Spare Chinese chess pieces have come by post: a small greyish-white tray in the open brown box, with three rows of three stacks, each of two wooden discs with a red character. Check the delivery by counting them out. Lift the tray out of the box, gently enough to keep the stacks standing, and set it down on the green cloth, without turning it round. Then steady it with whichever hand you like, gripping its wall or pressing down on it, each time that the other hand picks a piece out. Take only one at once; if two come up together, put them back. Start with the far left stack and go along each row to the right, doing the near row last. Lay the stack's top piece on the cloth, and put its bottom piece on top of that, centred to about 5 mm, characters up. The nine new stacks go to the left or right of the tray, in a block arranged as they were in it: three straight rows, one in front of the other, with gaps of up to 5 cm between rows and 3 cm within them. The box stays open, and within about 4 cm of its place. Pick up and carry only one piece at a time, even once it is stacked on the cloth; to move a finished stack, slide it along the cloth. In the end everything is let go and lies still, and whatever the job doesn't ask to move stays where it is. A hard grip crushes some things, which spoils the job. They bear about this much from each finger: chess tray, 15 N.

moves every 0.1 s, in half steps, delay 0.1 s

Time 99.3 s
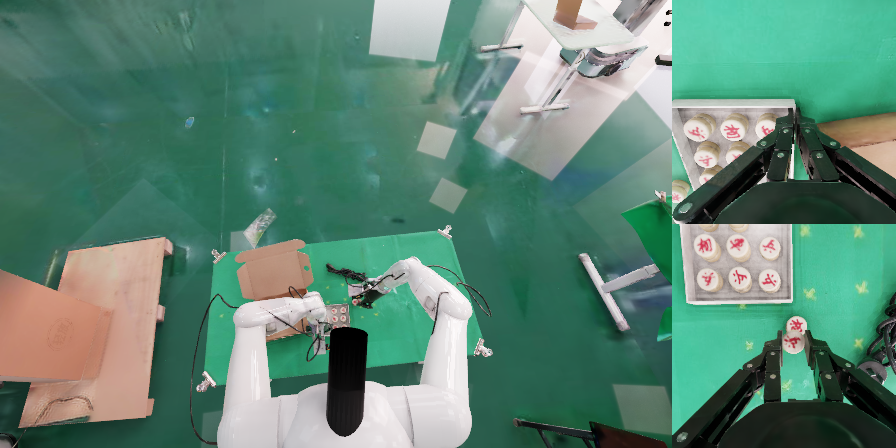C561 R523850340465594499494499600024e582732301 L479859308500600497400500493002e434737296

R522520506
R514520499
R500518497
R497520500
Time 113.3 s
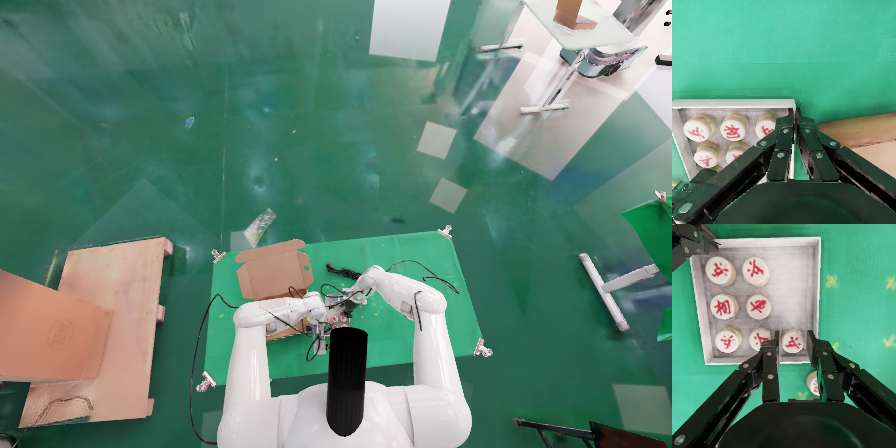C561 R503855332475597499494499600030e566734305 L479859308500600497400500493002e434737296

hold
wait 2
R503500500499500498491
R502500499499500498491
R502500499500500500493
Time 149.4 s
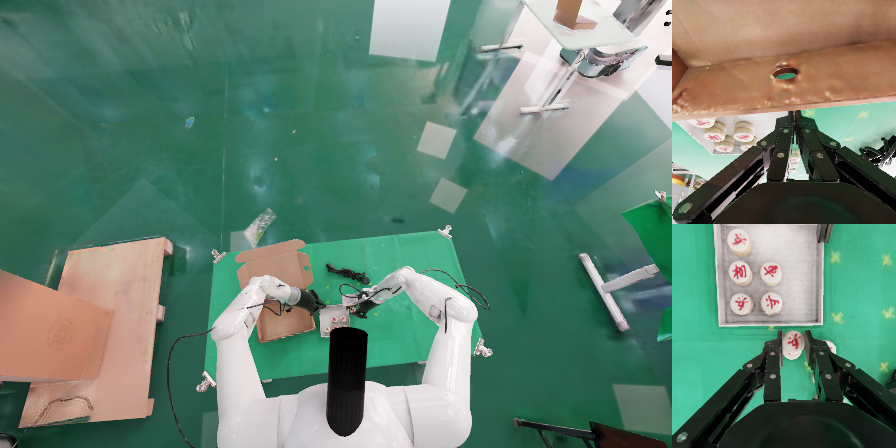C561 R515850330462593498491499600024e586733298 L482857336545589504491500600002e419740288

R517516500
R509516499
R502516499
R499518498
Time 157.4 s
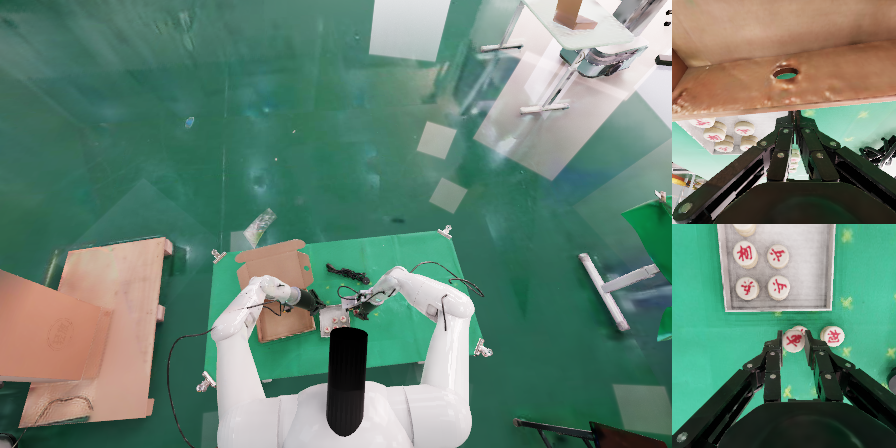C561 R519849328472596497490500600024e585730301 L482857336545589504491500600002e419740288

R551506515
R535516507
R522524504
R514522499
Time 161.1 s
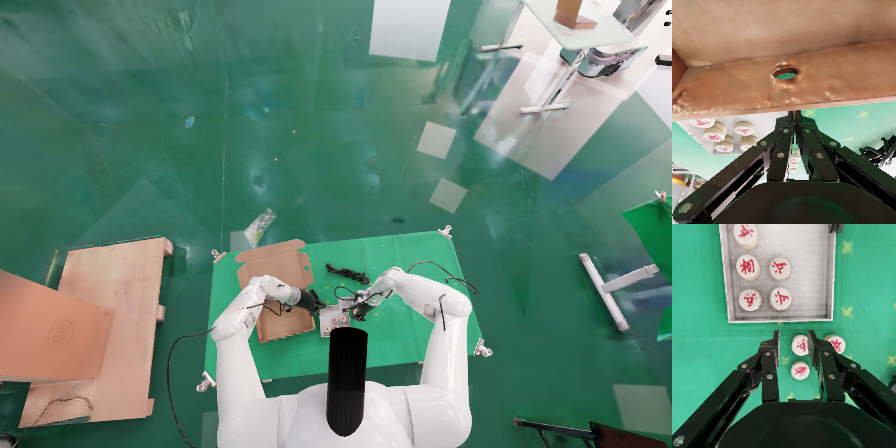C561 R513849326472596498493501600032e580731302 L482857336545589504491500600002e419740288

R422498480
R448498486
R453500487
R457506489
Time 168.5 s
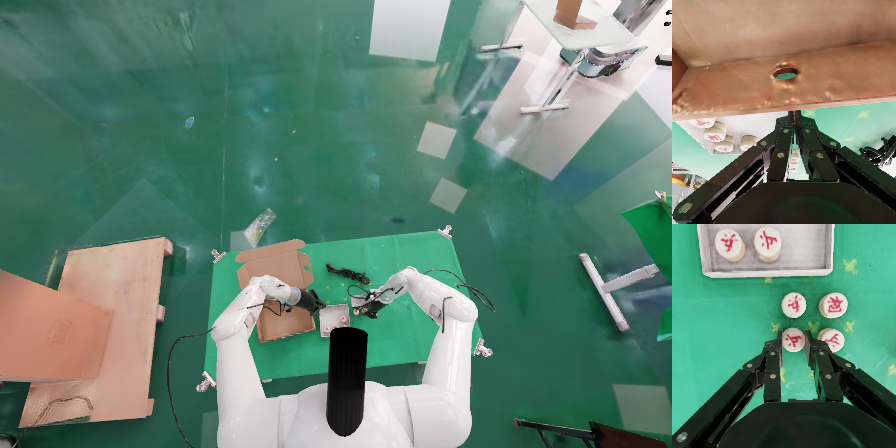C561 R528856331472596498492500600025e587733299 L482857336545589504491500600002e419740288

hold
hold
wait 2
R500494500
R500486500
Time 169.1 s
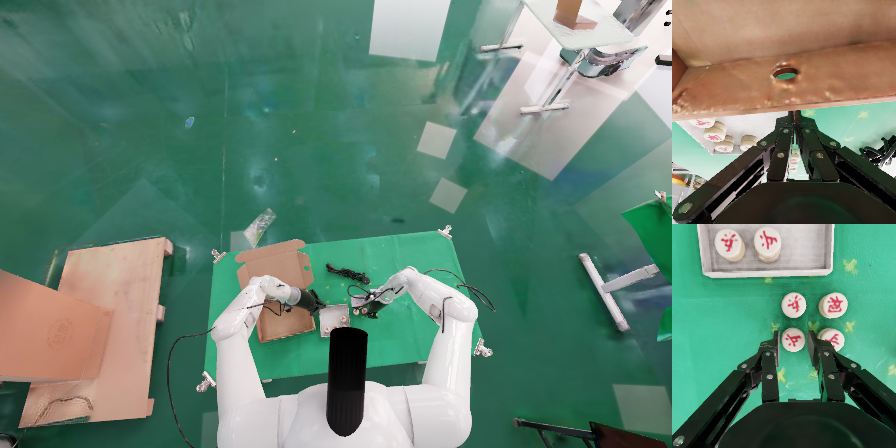C561 R527856331472596498492500600032e587732299 L482857336545589504491500600002e419740288

R497472500
R497462500
R475470493
R456480487502498496500
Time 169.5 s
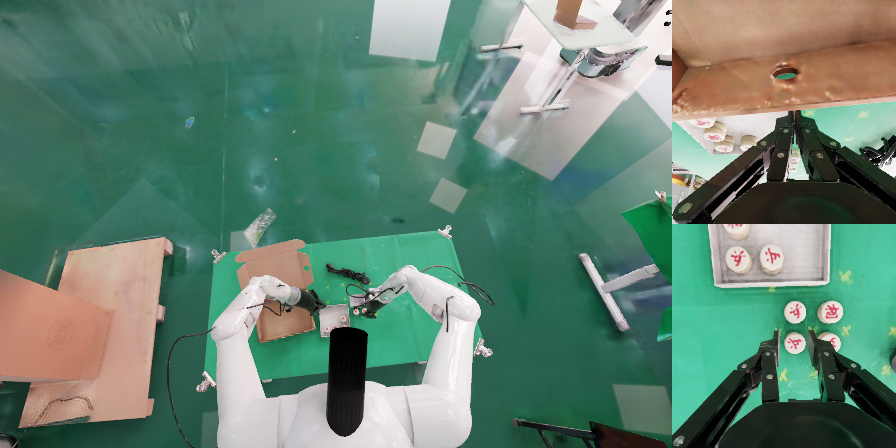C561 R525850330472596498493500600032e586731300 L482857336545589504491500600002e419740288

R438490478
R430494479500496497500
R447498481
R451500483502496496500
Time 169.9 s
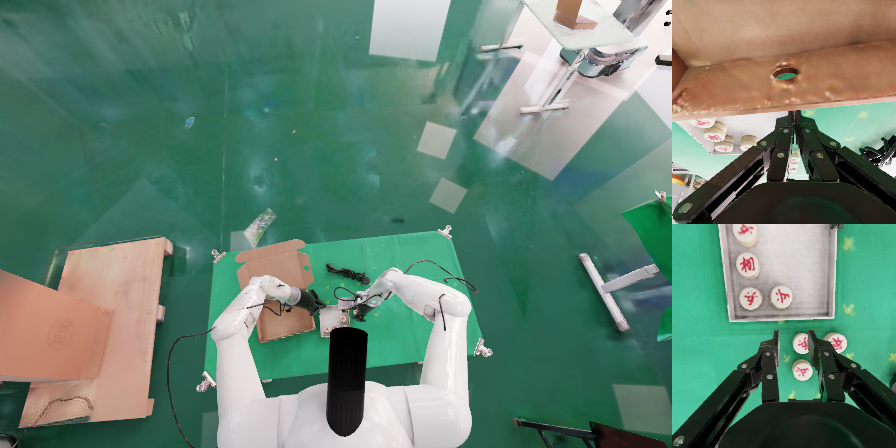C561 R514849326474596498493500600032e581731302 L482857336545589504491500600002e419740288

R458502486
R462502488
R474508492
R483512493
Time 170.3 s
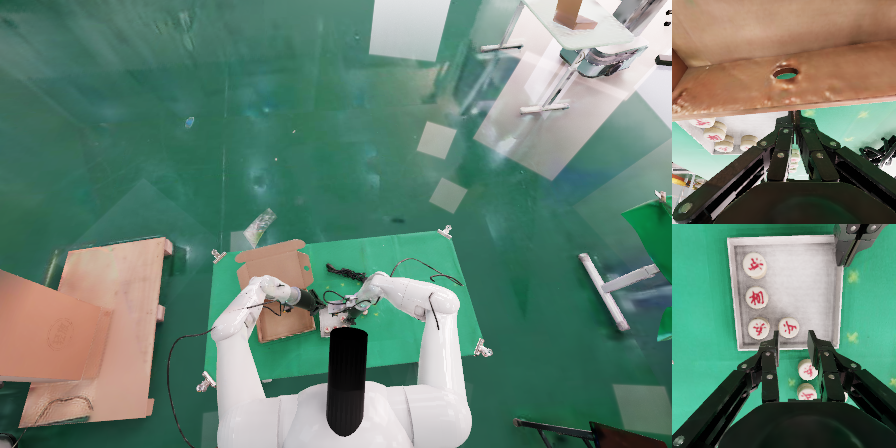C561 R505850323475597499492499600032e574732304 L482857336545589504491500600002e419740288

R487512492
R494514495
R500516497
R503518498
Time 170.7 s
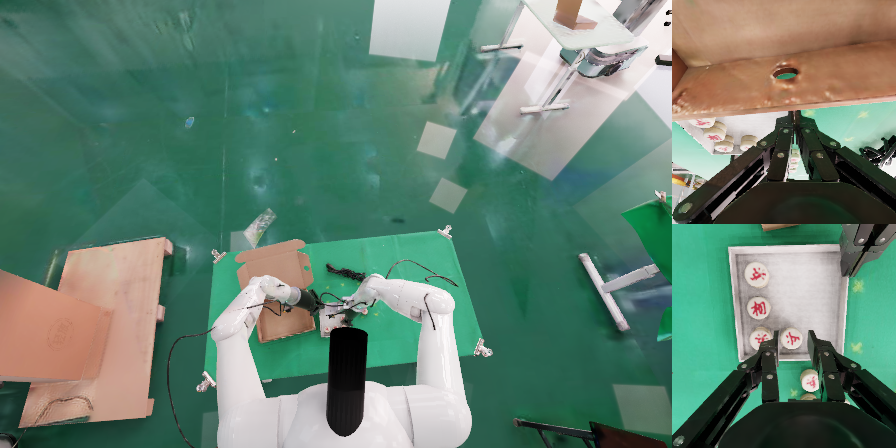C561 R503853322475597498492500600032e572734304 L482857336545589504491500600002e419740288

R502512499
R502512499
R500514500
R502512499
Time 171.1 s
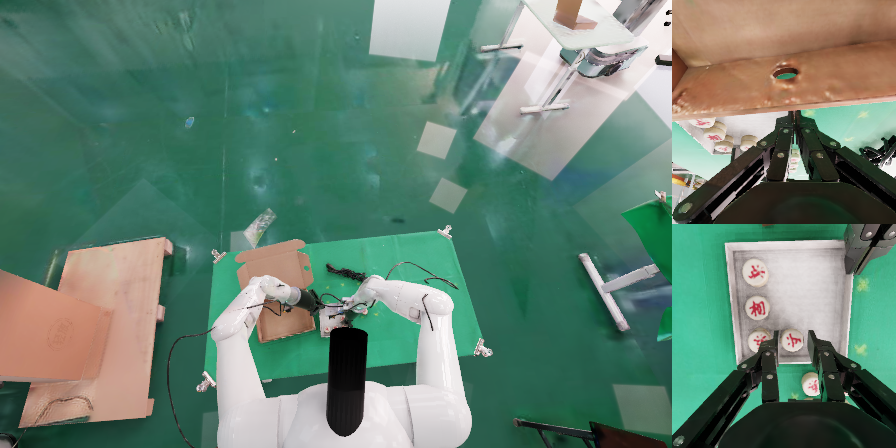C561 R503855323475597498492500600032e571735303 L482857336545589504491500600002e419740288

R502506499
hold
hold
hold
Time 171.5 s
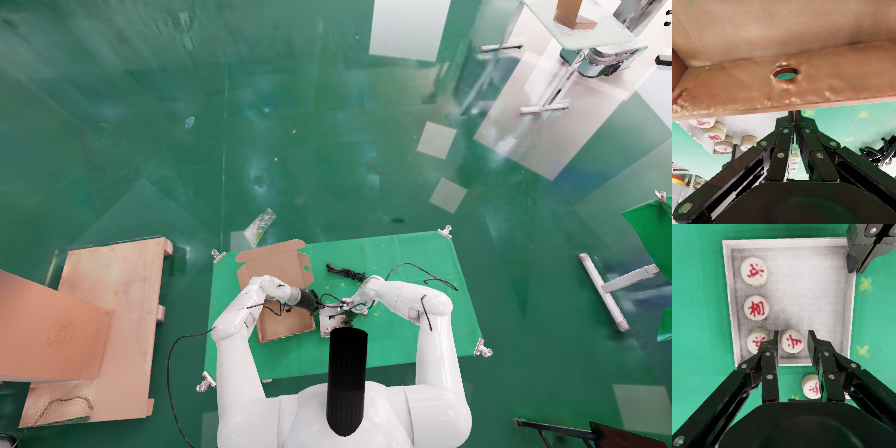C561 R503856322475597498492500600032e571735303 L482857336545589504491500600002e419740288

R502500499499498498489
R502500499499500498489
R502498499500500500492
hold
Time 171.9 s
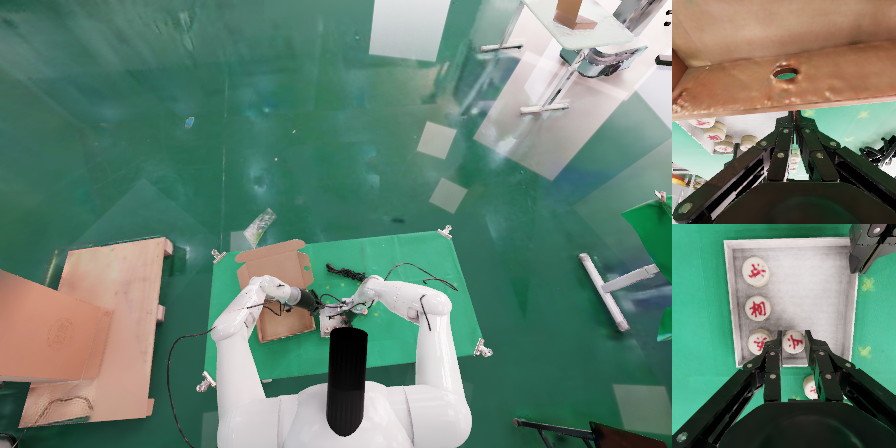C561 R503856322476597498492500600024e570735303 L482857336545589504491500600002e419740288

R502500503
hold
R498492501500500500507
R498484501
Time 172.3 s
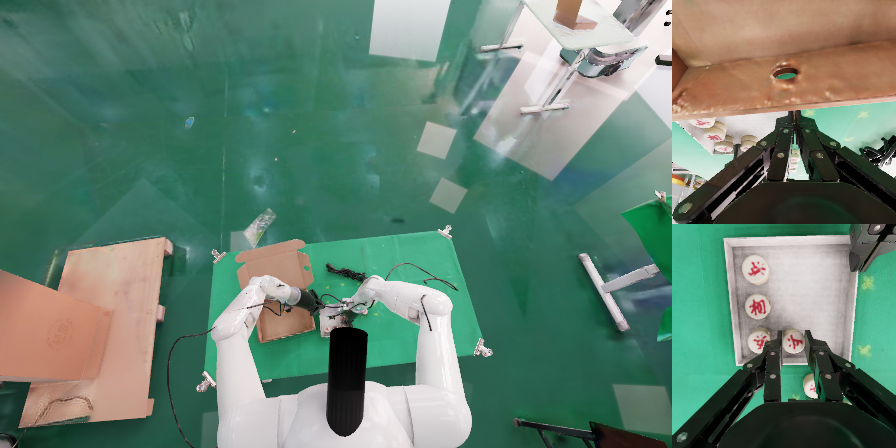C561 R503856322476597498491500600024e571735303 L482857336545589504491500600002e419740288

R503472500
R508462501
R508474504
R505490504
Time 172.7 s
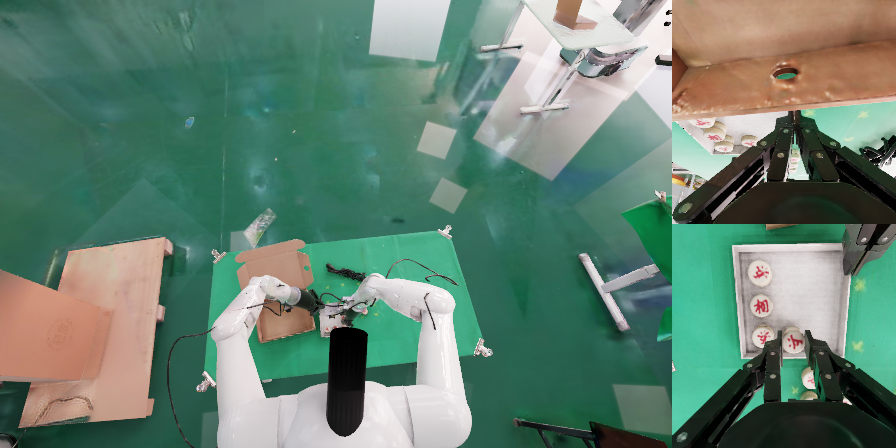C561 R503850322476597498491500600024e572733304 L482857336545589504491500600002e419740288

hold
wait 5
R516500506
R534500510
R556500516
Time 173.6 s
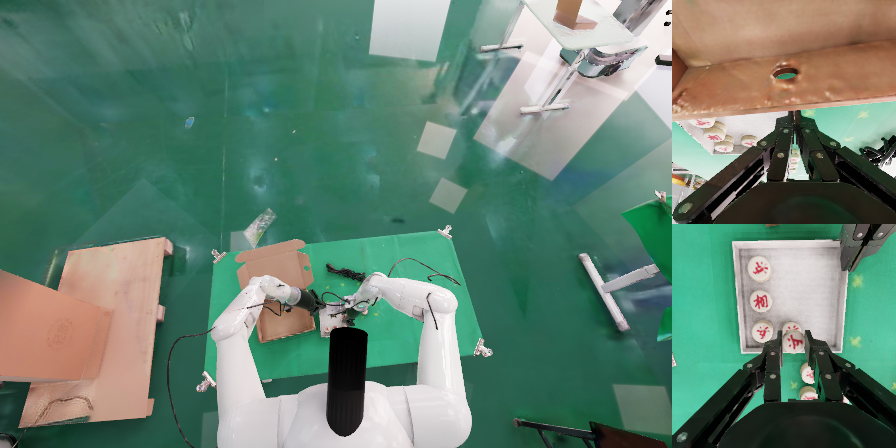C561 R507850323476597498491500600024e575731304 L482857336545589504491500600002e419740288

R567500521
R549500517
R550500518
R558498519
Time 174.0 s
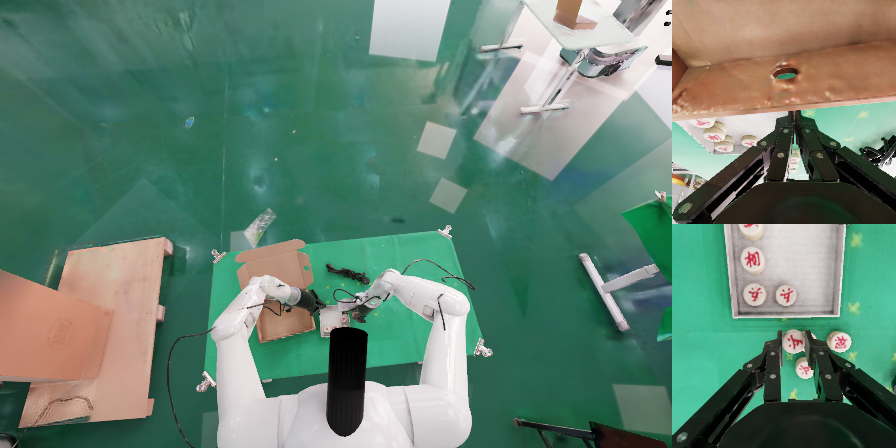C561 R516850325476597497491500600024e582730302 L482857336545589504491500600002e419740288

R576500524
R549500517
R545502514
R548504515
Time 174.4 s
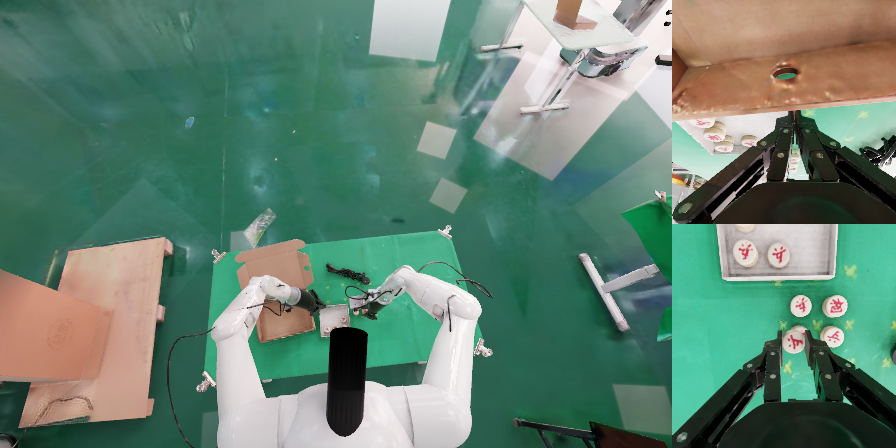C561 R528849328476597498491500600024e588729300 L482857336545589504491500600002e419740288

R553506516
R535516507
R522524504
R516522501
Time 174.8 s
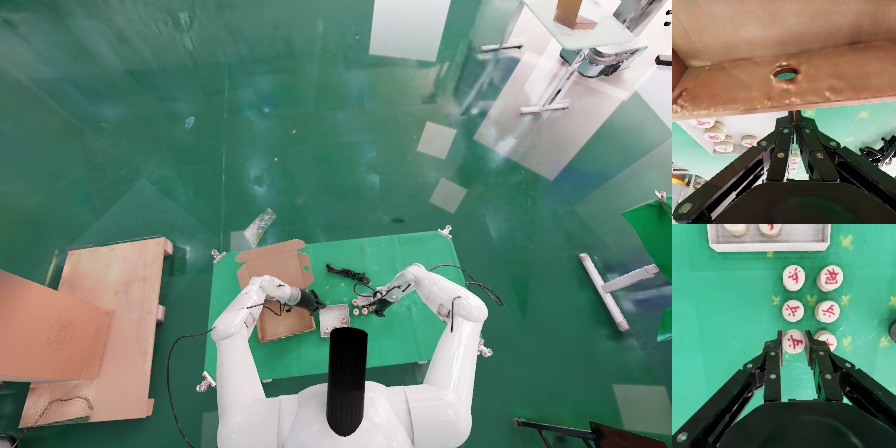C561 R536852331476597498491500600024e591729298 L482857336545589504491500600002e419740288

R507520500
R500520500
R496518498
R495516496
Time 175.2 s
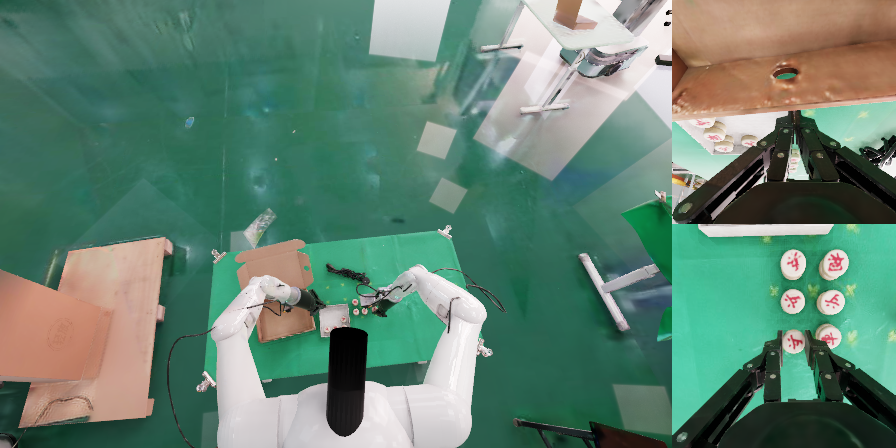C561 R538855332476597498492500600024e591731297 L482857336545589504491500600002e419740288

R496518498
R498518497
R496514498
R496510498
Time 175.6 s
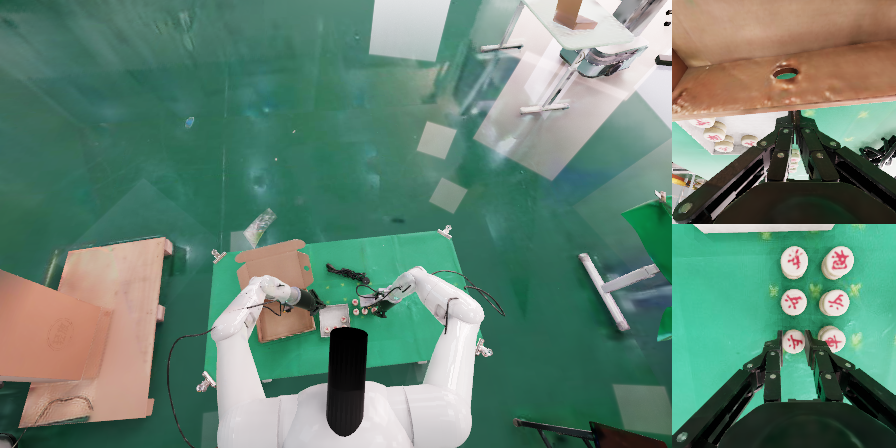C561 R538857332476597498492500600024e590732297 L482857336545589504491500600002e419740288

R496508498
R496506498
R496504498
R496502498
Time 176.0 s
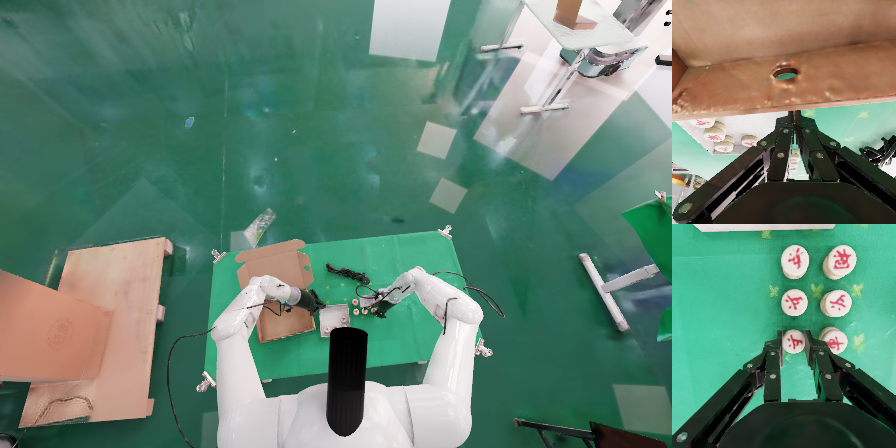C561 R538858332476597498492500600024e590732297 L482857336545589504491500600002e419740288

R496502498
R497504500
hold
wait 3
R500500500500500500514
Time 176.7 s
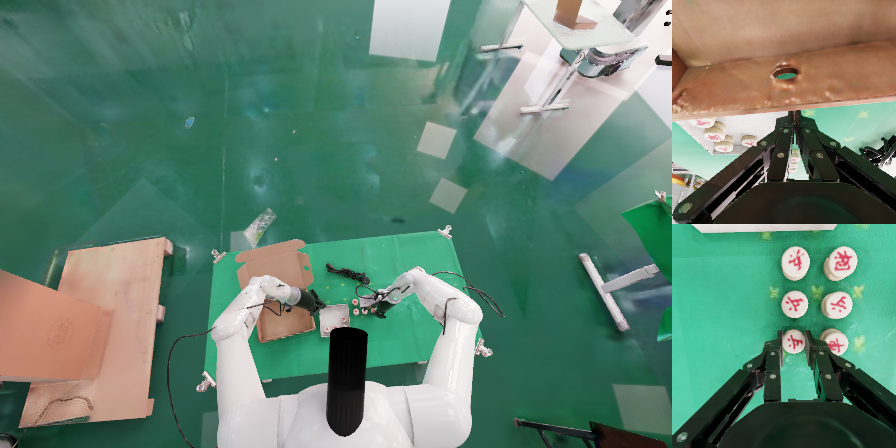C561 R537859331476597498491500600024e589733297 L482857336545589504491500600002e419740288

R500500500500500500507
hold
hold
hold
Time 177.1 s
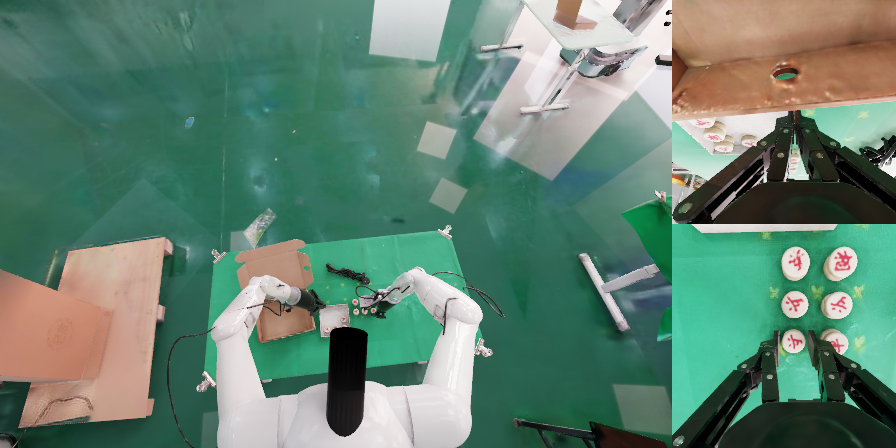C561 R537859331476597498491500600031e590732297 L482857336545589504491500600002e419740288

hold
R500492500
R500486500
R503470500
R505460504
R487458499
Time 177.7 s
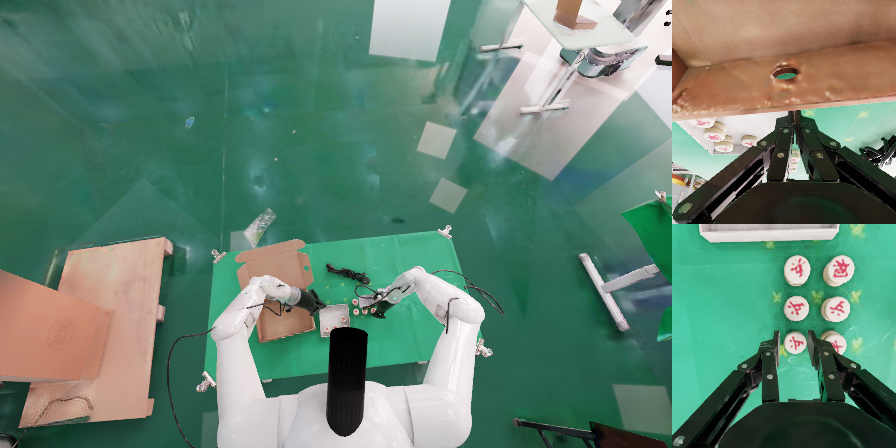C561 R536854331475597498491500600031e590731298 L482857336545589504491500600002e419740288

R468462493
R448478486
R437492484
R444498484
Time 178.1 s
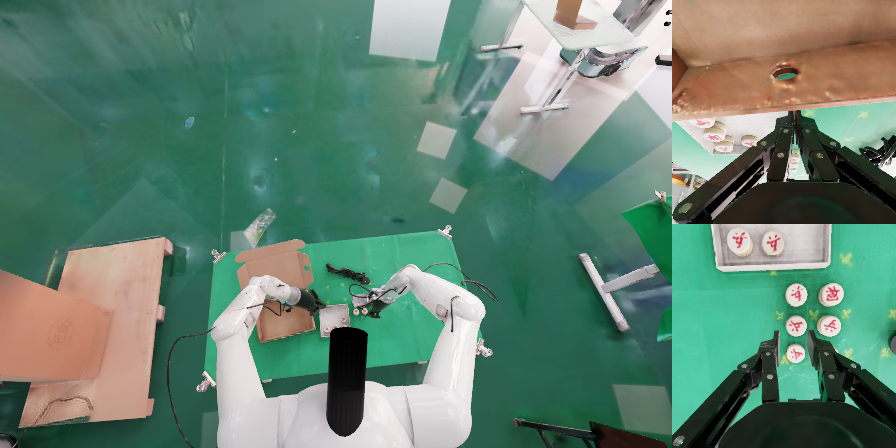C561 R527849328475597498493500600031e588729300 L482857336545589504491500600002e419740288

R443496487
R438498486
R426498482
R452498488
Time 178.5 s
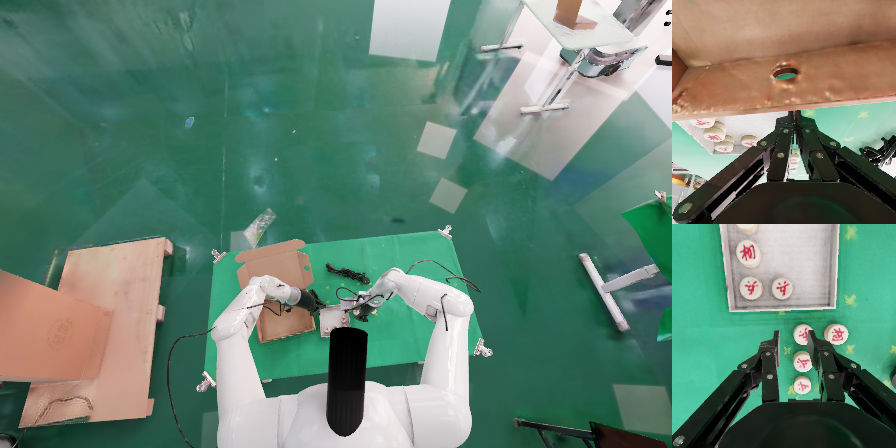C561 R514849325475597498493500600031e581730302 L482857336545589504491500600002e419740288

R457500489
R460504489
R456504487
R470516489
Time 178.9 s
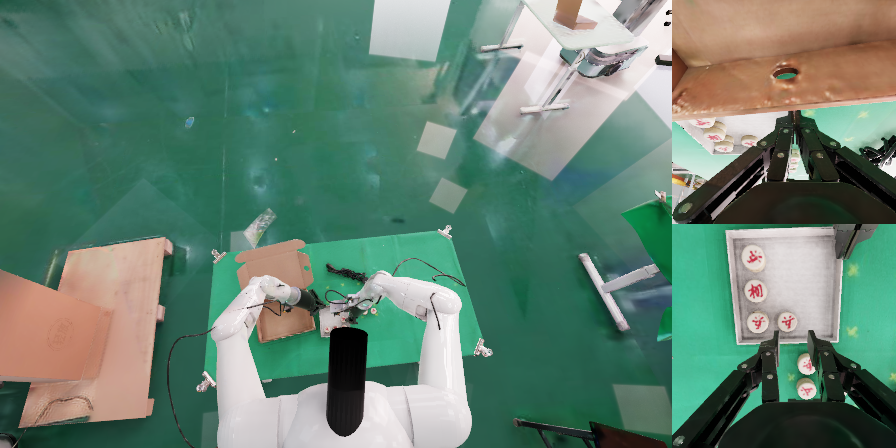C561 R506849324475597498492500600031e575731304 L482857336545589504491500600002e419740288

R484524492
R491520494
R496518498
R500518500
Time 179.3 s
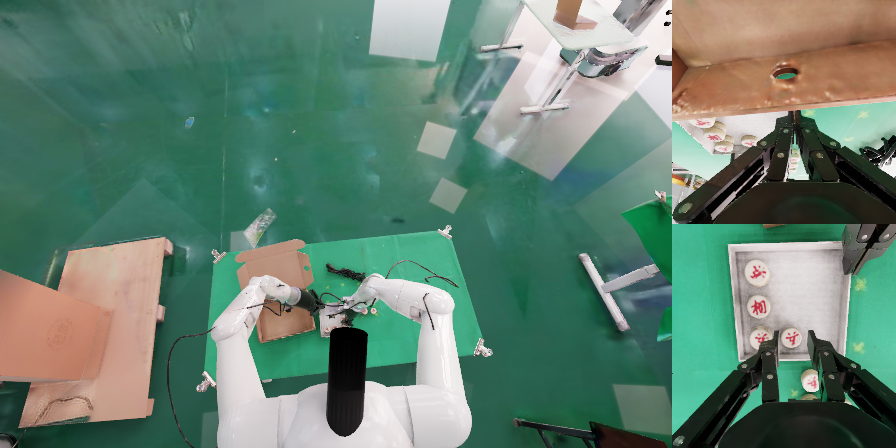C561 R503853323475597498492500600031e571734304 L482857336545589504491500600002e419740288

R503518498
R503516498
R502516499
R502516499
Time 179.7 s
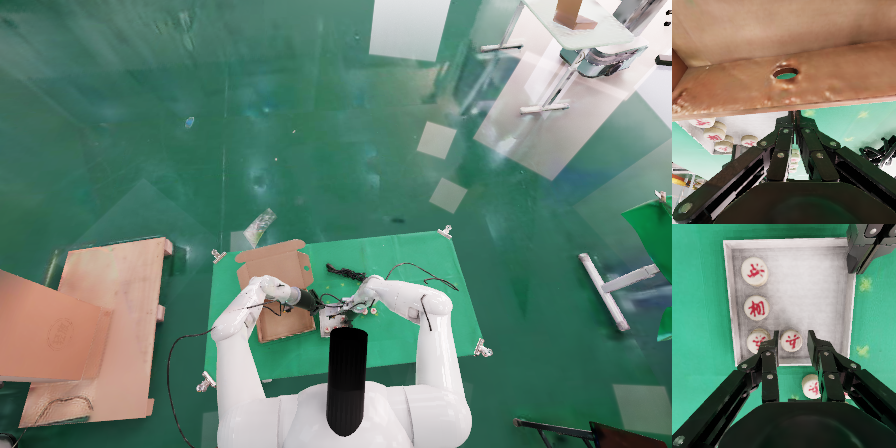C561 R503856322475597498492500600031e570735303 L482857336545589504491500600002e419740288

R502512499
R503508498
R503504500
hold
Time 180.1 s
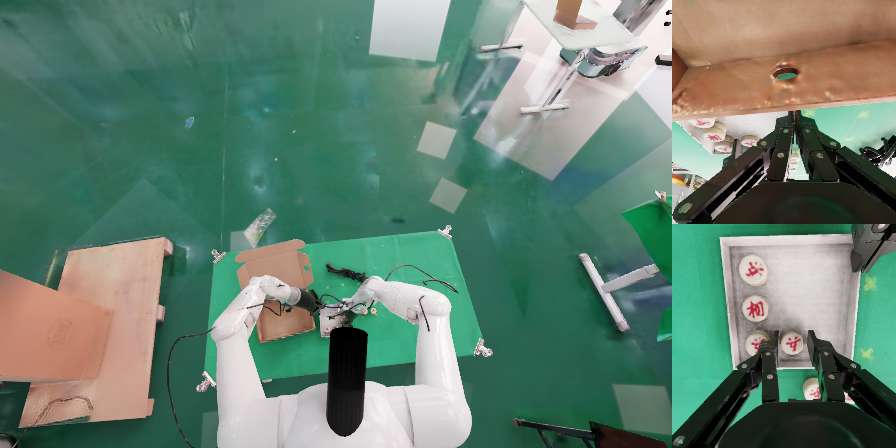C561 R503858322475597498492500600031e570736303 L482857336545589504491500600002e419740288

hold
hold
hold
R502500499502500499489
R502500499500500500489
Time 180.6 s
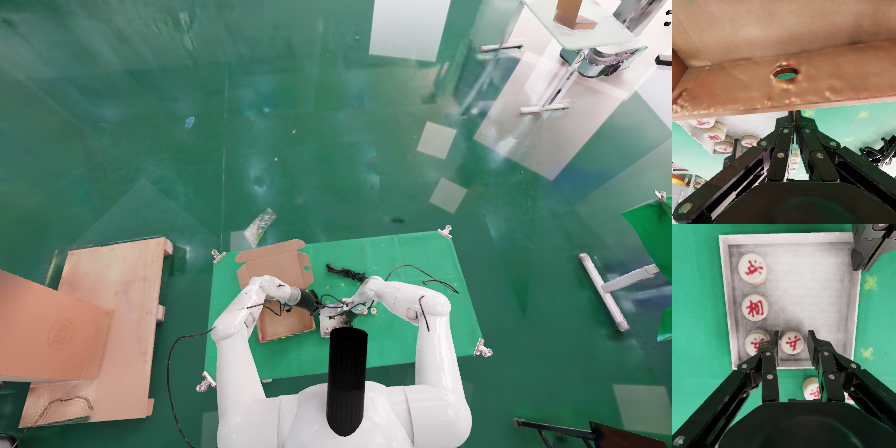C561 R503858322476597498492500600028e570737303 L482857336545589504491500600002e419740288

R500500500500500500493
hold
hold
hold
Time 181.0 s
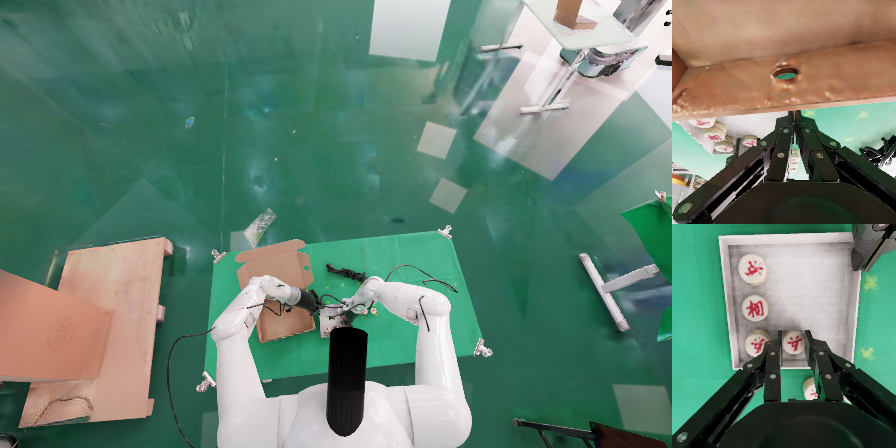C561 R503858323476597498492500600024e570736303 L482857336545589504491500600002e419740288

R502492499
R500486497
R502474503
R502464506
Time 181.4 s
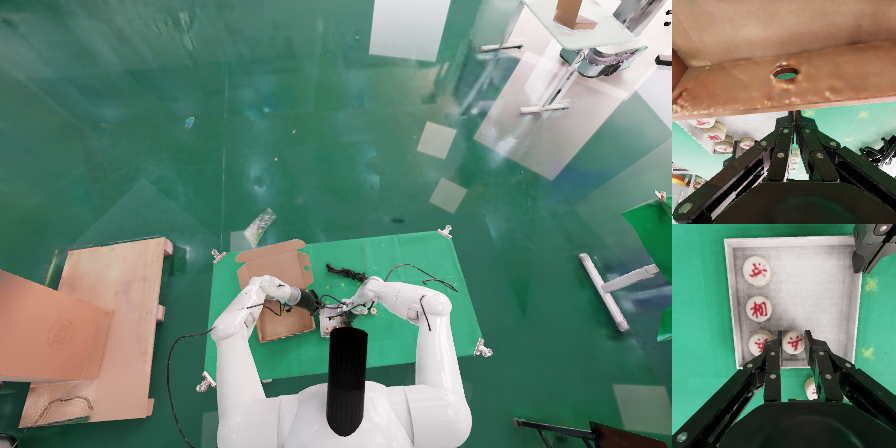C561 R503856322476597498491500600024e571735303 L482857336545589504491500600002e419740288

R507464507
R514468509
R513482508
R505490506
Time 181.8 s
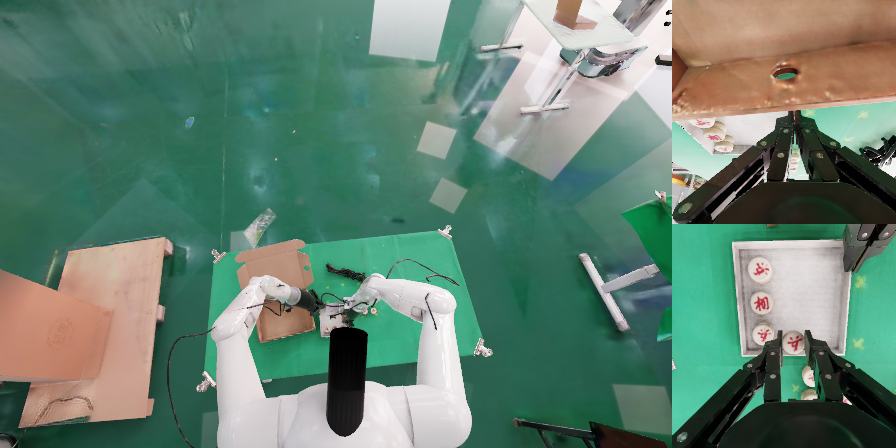C561 R504851322476597498491500600024e573732304 L482857336545589504491500600002e419740288

R501496502
R500496503
R500498503
R500498503
hold
R517498507
R534498510
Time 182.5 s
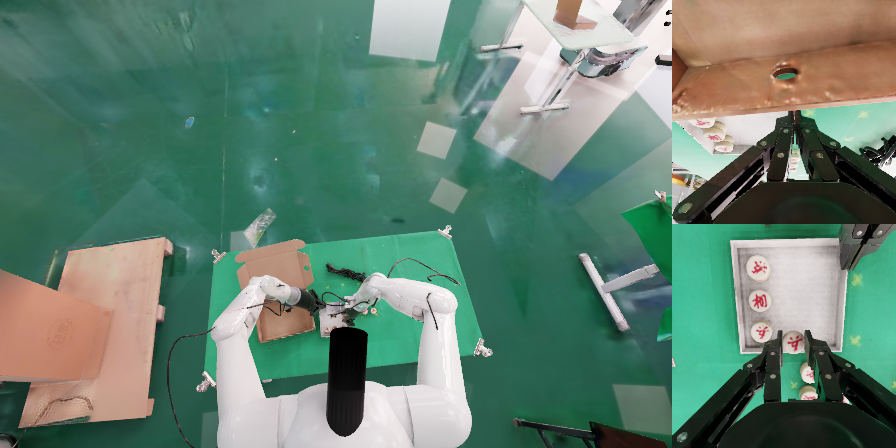C561 R505850323476597498491500600024e575732304 L482857336545589504491500600002e419740288

R559500517
R568500520
R550500518
R550500518
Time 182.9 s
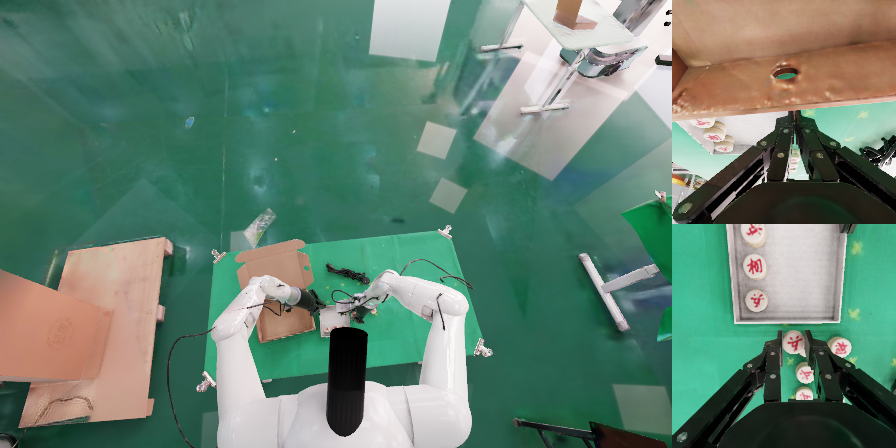C561 R516850325476597498491500600024e581730302 L482857336545589504491500600002e419740288

R557498518
R576500524
R549500517
R541502515
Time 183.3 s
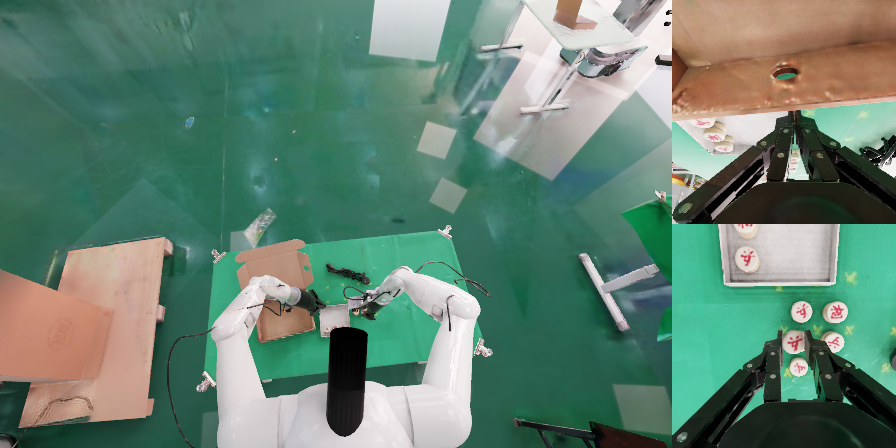C561 R528850329476597498492500600024e588729300 L482857336545589504491500600002e419740288

R538502512
R541504512
R530510508
R524516505
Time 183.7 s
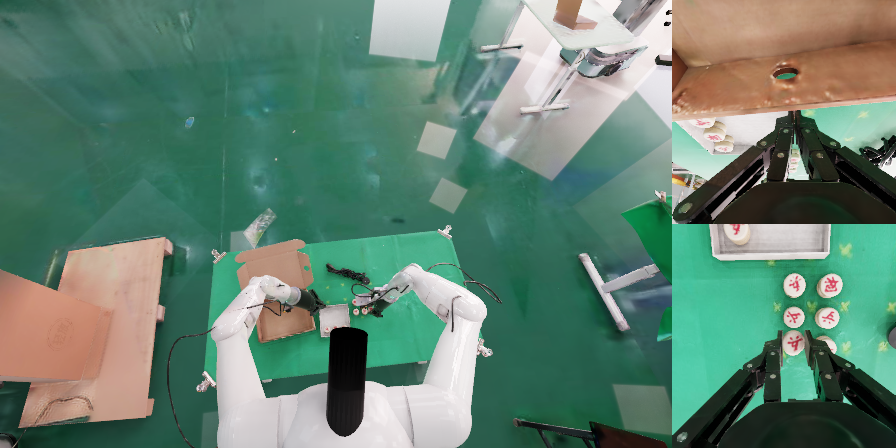C561 R534850331476597498491499600024e591728299 L482857336545589504491500600002e419740288

R518514502
R509514499
R504516499
R502520499
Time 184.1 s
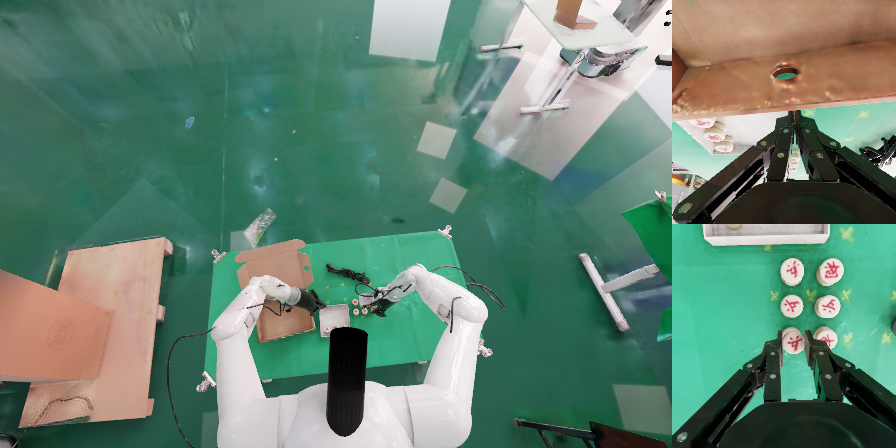C561 R537853332476597498492500600024e592729298 L482857336545589504491500600002e419740288

R498514497
R495512496
R496516498
R498514497
